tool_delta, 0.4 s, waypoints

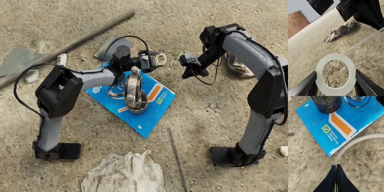R 180 606 283, -61 72 -33, -28 20 94, 3. L 62 598 369, 96 13 26, 17 47 -87, 55. Camera 717, -1 95 30, 100 2 0

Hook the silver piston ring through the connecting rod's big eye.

R545508475491527475497 L501500501499500500460
